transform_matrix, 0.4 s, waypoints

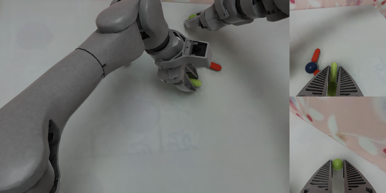R 695 -122 24, 34 19 -92, 49 -87 0, 36. L 507 -94 20, -16 -50 -85, -95 30 0, 28. Camera 285 132 799, 23 -11 -97, -8 -99 9
right matrix: 0.802 0.492 0.339 0.695 0.452 -0.871 0.194 -0.122 0.391 -0.002 -0.921 0.024; gripper: 0.036
left matrix: -0.259 -0.953 -0.160 0.507 -0.810 0.304 -0.502 -0.094 0.526 -0.001 -0.850 0.020; gripper: 0.028

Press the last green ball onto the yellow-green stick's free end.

right matrix: 0.799 0.495 0.341 0.692 0.456 -0.869 0.194 -0.124 0.392 0.001 -0.920 0.033; gripper: 0.000
left matrix: -0.262 -0.952 -0.157 0.509 -0.807 0.305 -0.507 -0.093 0.530 -0.006 -0.848 0.023; gripper: 0.000
